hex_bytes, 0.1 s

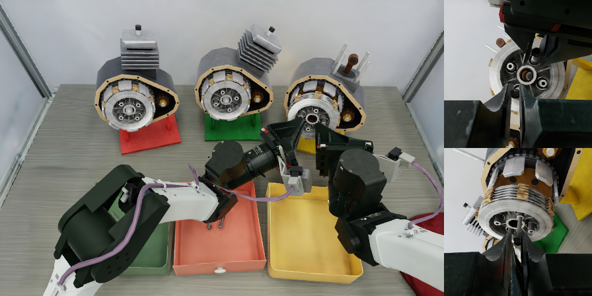R 219 517 429, 21 13 97, 18 97 -17, 9. L 169 512 442, 89 -24 39, 34 92 -21, 9. Camera 709, 0 80 60, 100 0 0

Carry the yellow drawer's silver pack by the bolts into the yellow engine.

8037FF804800800800FFF800800800800800800FFF
